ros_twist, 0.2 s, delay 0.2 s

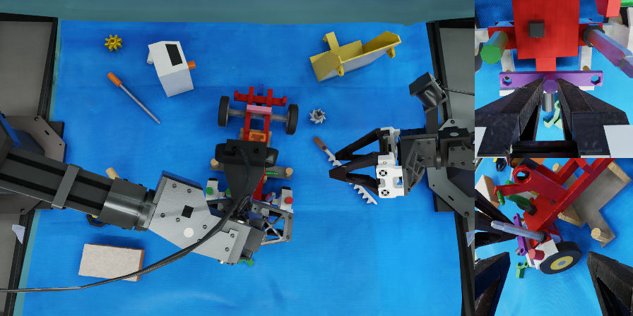R -23 -151 144, 3 88 -47, 60 -40 -70, 61. L -101 -3 78, 20 -13 -97, -12 -99 11, 11. Camera -136 20 657, 23 -1 -97, 1 -100 1

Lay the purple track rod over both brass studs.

right_twist: {linear: {x: 0.000, y: 0.000, z: 0.000}, angular: {x: 0.00, y: 0.00, z: 0.00}}
right_gripper: {position: 0.062}
left_twist: {linear: {x: 0.000, y: 0.000, z: 0.000}, angular: {x: 0.00, y: 0.00, z: 0.00}}
left_gripper: {position: 0.000}
